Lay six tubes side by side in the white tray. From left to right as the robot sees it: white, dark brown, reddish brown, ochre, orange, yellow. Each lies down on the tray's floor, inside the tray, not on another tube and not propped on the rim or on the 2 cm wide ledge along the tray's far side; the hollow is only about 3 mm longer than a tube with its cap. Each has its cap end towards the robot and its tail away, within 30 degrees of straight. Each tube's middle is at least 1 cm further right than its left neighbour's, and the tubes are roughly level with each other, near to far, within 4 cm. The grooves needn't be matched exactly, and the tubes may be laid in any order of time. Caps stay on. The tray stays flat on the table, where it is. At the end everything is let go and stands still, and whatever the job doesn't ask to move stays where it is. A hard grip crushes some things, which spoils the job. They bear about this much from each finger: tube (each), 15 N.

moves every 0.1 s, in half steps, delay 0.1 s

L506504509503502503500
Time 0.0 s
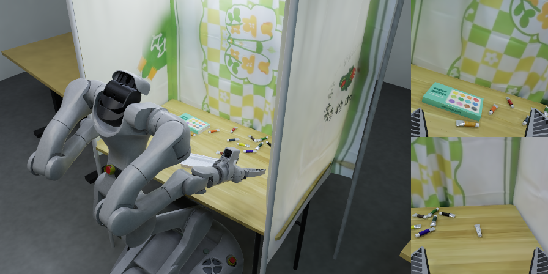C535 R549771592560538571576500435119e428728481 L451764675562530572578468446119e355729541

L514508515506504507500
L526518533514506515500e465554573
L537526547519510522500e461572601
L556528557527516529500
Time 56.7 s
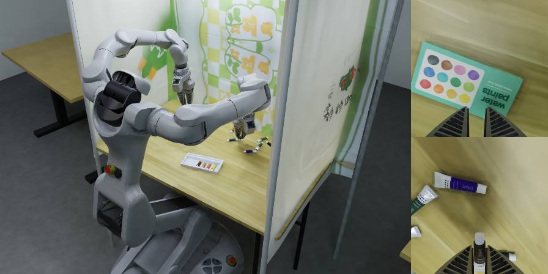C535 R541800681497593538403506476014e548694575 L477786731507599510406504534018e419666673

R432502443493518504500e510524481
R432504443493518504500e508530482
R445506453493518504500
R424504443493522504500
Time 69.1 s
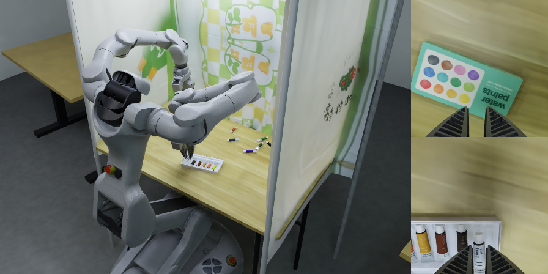C535 R482803645509597525406500535014e542689582 L477786731507599510406504534018e419666673

hold
R500504500502498500500
R500506500
R500508502
R500512502e492484508
R498516498e490482510
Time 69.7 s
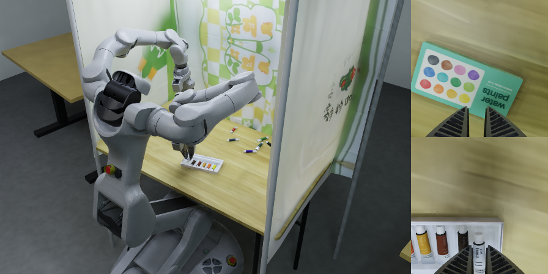C535 R482805645509596525406500534014e542689582 L477786731507599510406504534018e419666673

R498510498
R497512497
R495514497
R494512499
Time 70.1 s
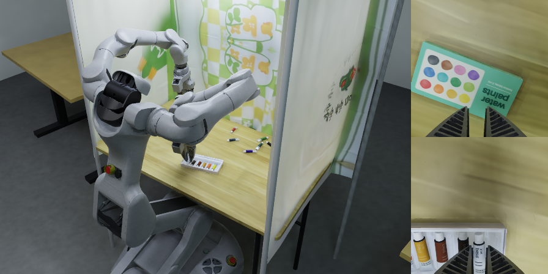C535 R482808644509596525406500535014e541687583 L477786731507599510406504534018e419666673

R496508501
R498504502500498500506e493492506
R498502502500498500506e495490505
hold
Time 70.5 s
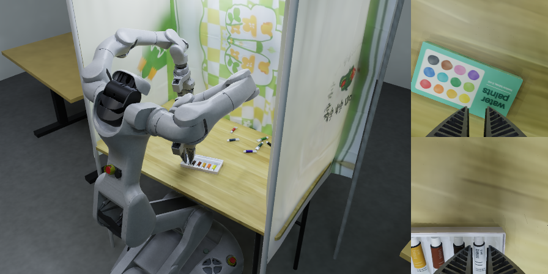C535 R482809644509596525406500534018e541688584 L477786731508599510406504534018e419666673

hold
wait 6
R500494500
R500486500
R500474500
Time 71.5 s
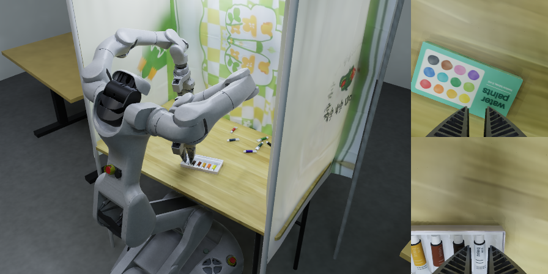C535 R482809644509596525406500534019e540687584 L477786731508599510406504534018e419666673

R500466500
R504466501493500495500
R509468502486498491500e472466523
R514478507481498490540e458470534
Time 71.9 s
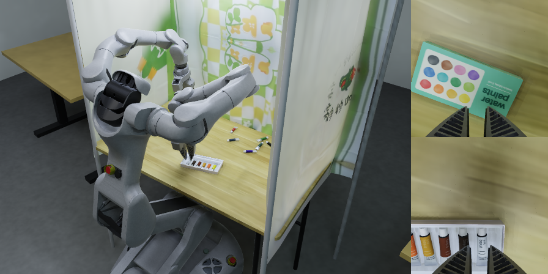C535 R482803643510597521406503534019e539683585 L477786731508599510406504534018e419666673

R516486509477496487540
R514494509475496487523
R511502506475496489506
R506506501480496492500e442494535
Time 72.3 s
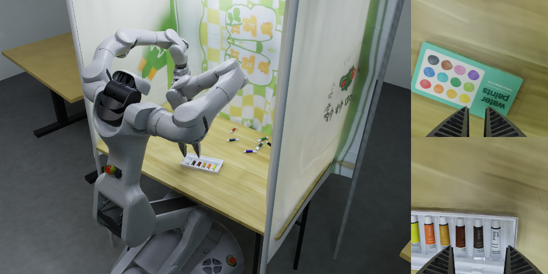C535 R487801644519598504406517531060e530681592 L477786731508599510406504534018e419666673

R502504500484496493500e445488530
R504496507492496493500
R501498504
hold
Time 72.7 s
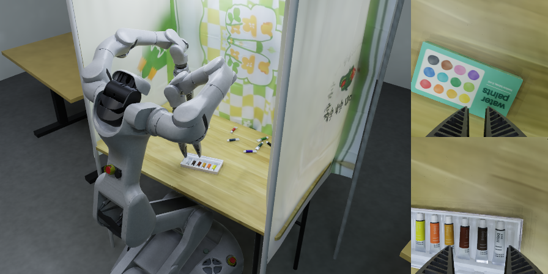C535 R487801644523597495406523527061e522681597 L477786731508599510406504534018e419666673

Re494488501
Re494488501
R499498504
hold
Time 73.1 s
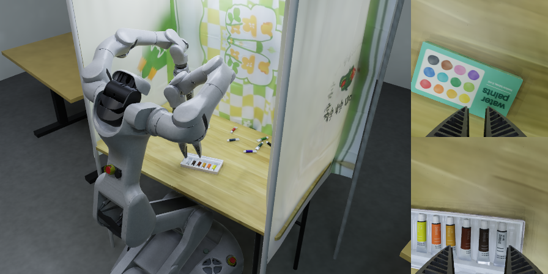C535 R488802644523597495407524527061e521680597 L477786731508599510406504534018e419666673

hold
hold
hold
hold
hold
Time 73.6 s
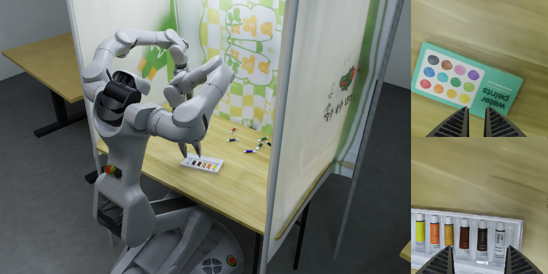C535 R487802644523597495407524527061e520680597 L477786731508599510406504534018e419666673

hold
R500502500
R500504500
R498510500
R498514500
R498518500e493502504
R500520502e493502504
R498518502
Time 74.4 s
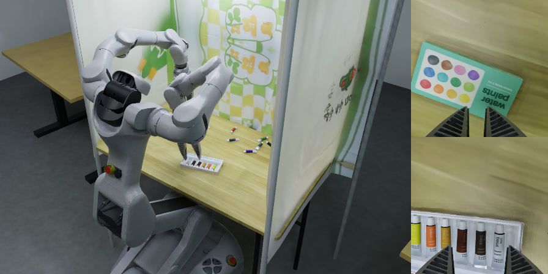C535 R487805644523597494406524526061e519681598 L477786731508599510406504534018e419666673

R500516502
R502514500
R506510501
R510506500
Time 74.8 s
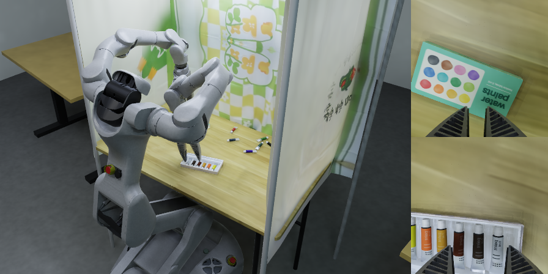C535 R487807644523597494407523527061e519682598 L477786731508599510406504534018e419666673

R512504499
R514502497
R516502497
R518500498
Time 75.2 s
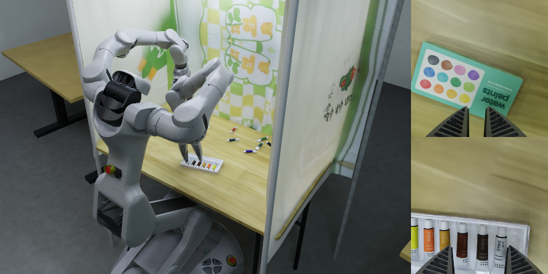C535 R489808643522597494407523527061e520682598 L477786731508599510406504534018e419666673

R518500498
R514500499
R512500497
R508500498
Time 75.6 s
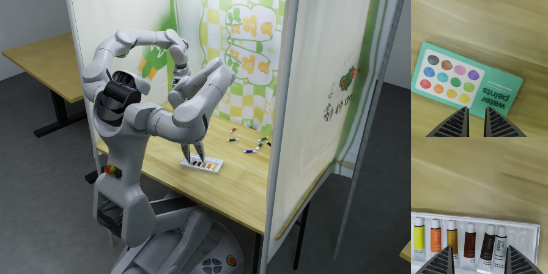C535 R491808643522597494407523527061e522681597 L477786731508599510406504534018e419666673

R506500501
R505500503
R504500501
R504500501
R505500503
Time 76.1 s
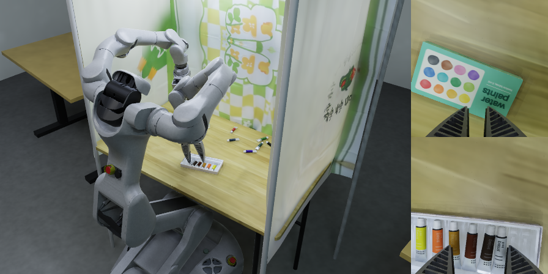C535 R492808642522597494407523527061e522681597 L477786731508599510406504534018e419666673

R502502502
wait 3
R496500501
R494500501
R494492501
R492482502
R494464501
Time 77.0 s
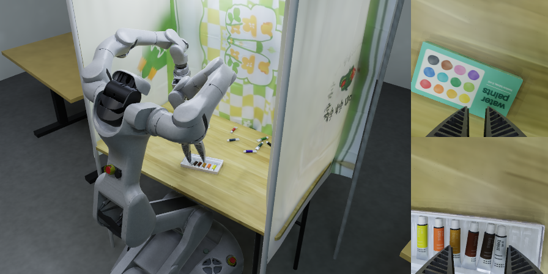C535 R492807643523597495407524527061e522680597 L477786731508599510406504534018e419666673

R496450499
R503440503507500503500
R508436507511500506500
R516438515520500508505
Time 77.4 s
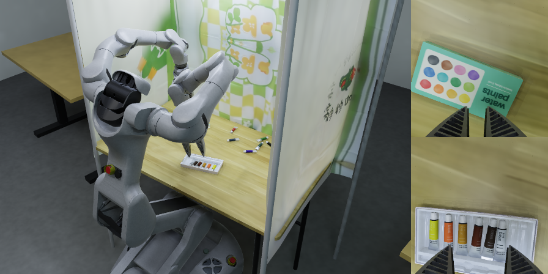C535 R492798643522598497406522527061e524673594 L477786731508599510406504534018e419666673

R521440522526498509505
R523452520528498508507
R523464522529498510505
R524482515524500509500
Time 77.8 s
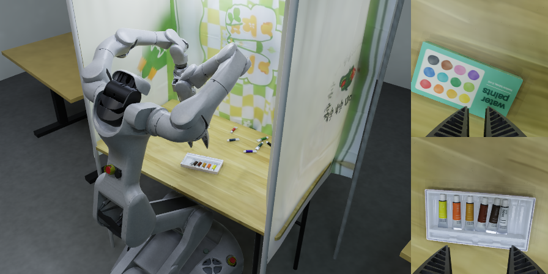C535 R495788647516598515404511527068e534662584 L477786731508599510406504534018e419666673

R521492514522500507500
R512496510518500506500
R508496507511500504500
R505496505
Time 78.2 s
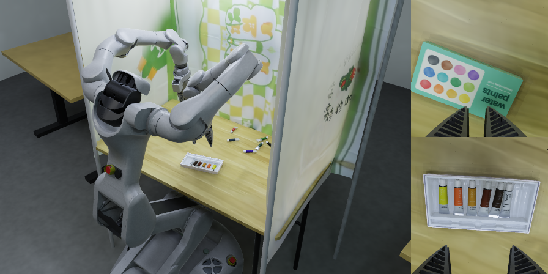C535 R499787649511595529404503528069e541659575 L477786731508599510406504534018e419666673

hold
hold
hold
hold
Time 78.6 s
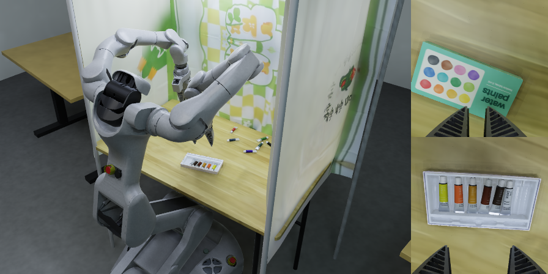C535 R499786650510595530404502528069e542659574 L477786731508599510406504534018e419666673

hold
hold
hold
hold
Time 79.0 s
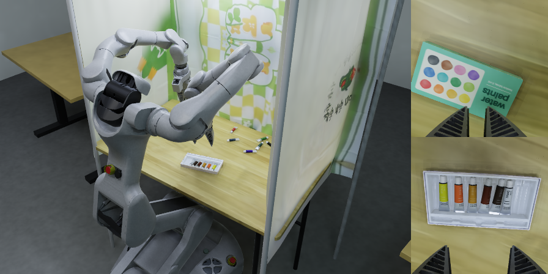C535 R499786650511595530404502528069e542659574 L477786731508599510406504534018e419666673

hold
hold
hold
hold
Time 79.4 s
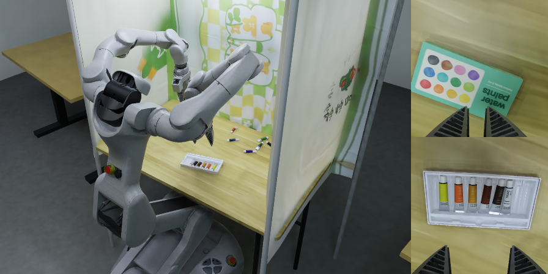C535 R499786650511595530404502528069e542659574 L477786731508599510406504534018e419666673

hold
hold
hold
hold
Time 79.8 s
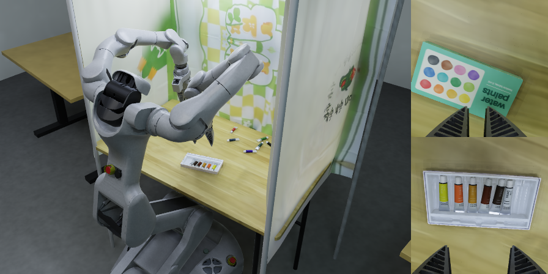C535 R499786650511595530404502528069e542659574 L477786731508599510406504534018e419666673

done
